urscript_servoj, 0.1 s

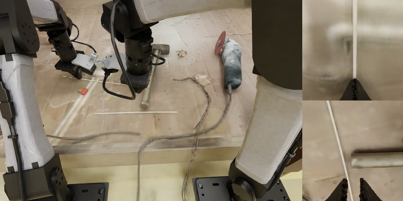R joints 40 103 78 -57 0 -36, 276 25 107, 11 9 -99, 97 -24 9, 15. L joints 8 134 104 -59 0 113, 443 273 13, 1 1 -100, -97 26 0, 2. Camera -78 -10 483, 63 0 -78, -4 -100 -3
servoj([0.7002, 1.7944, 1.3668, -0.9958, 0.0052, -0.6367]) # right
rq_move(214) # right
servoj([0.1368, 2.3393, 1.8170, -1.0364, -0.0038, 1.9641]) # left
rq_move(251) # left

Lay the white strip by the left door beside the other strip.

servoj([0.6116, 1.6772, 1.3138, -1.0648, -0.0343, -0.6189]) # right
rq_move(99) # right
servoj([0.1415, 2.3615, 1.7980, -1.0167, -0.0049, 1.9598]) # left
rq_move(255) # left
